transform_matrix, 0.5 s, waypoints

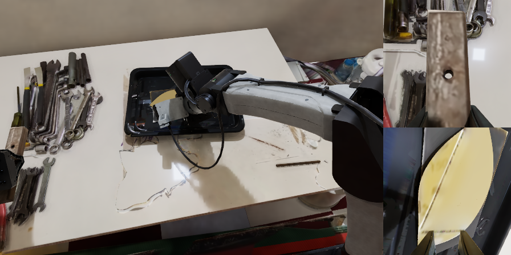R 452 -36 77, 56 14 -82, 79 22 58, 20. L 303 353 170, 63 0 -78, 0 -100 0, 30. Camera 48 28 614, 52 -10 -85, -18 -98 1
right matrix: -0.261 0.787 0.560 0.452 0.965 0.220 0.140 -0.036 -0.013 0.577 -0.817 0.077; gripper: 0.020
left matrix: 0.779 0.001 0.627 0.303 0.002 -1.000 -0.001 0.353 0.627 0.003 -0.779 0.170; gripper: 0.030

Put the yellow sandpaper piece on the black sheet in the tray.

right matrix: -0.255 0.769 0.586 0.412 0.967 0.211 0.144 -0.090 -0.013 0.604 -0.797 0.127; gripper: 0.040
left matrix: 0.778 -0.037 0.628 0.309 -0.027 -0.999 -0.025 0.341 0.628 0.002 -0.778 0.168; gripper: 0.000
